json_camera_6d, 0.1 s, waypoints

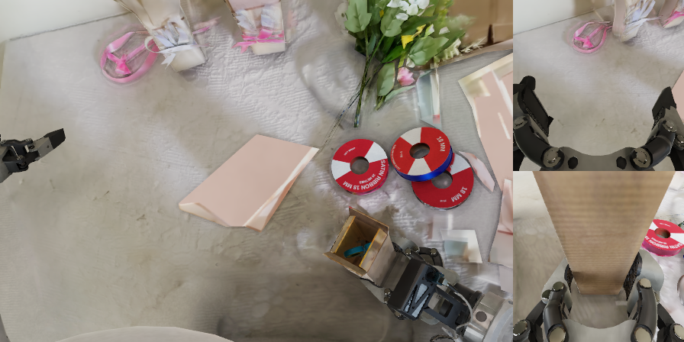R 174 131 767, -74 -38 55, 51 -85 9, 62. L -352 -72 820, 37 -64 68, 92 17 -34, 121. Camera 855, -30 -28 -91
{"right": {"position": [0.174, 0.131, 0.767], "rotation": [-0.438, -0.353, -0.827, 0.513, -0.853, 0.092], "gripper": 0.062}, "left": {"position": [-0.352, -0.072, 0.820], "rotation": [-0.102, -0.753, -0.650, 0.924, 0.171, -0.343], "gripper": 0.121}}

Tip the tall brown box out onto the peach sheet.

{"right": {"position": [0.174, 0.131, 0.767], "rotation": [-0.442, -0.357, -0.823, 0.515, -0.852, 0.093], "gripper": 0.056}, "left": {"position": [-0.352, -0.072, 0.820], "rotation": [-0.102, -0.753, -0.650, 0.924, 0.171, -0.343], "gripper": 0.121}}
